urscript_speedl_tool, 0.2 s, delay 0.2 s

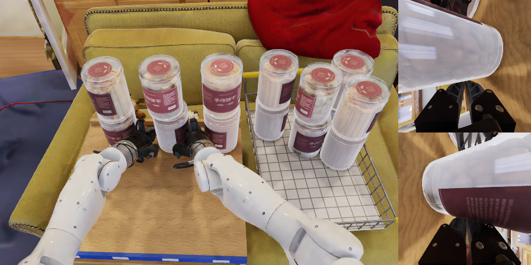R -61 815 713, -27 42 86, -9 -91 41, 0. L -189 817 718, 37 43 83, -14 90 -40, 0. Camera 966, -3 76 65, 100 4 0

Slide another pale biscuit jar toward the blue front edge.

speedl(in_tool([0.036, -0.043, -0.085, 0.03, 0.51, -0.18]), a=5) # right
rq_move(255) # right
speedl(in_tool([0.065, 0.040, -0.079, -0.02, 0.49, 0.18]), a=5) # left
rq_move(255) # left
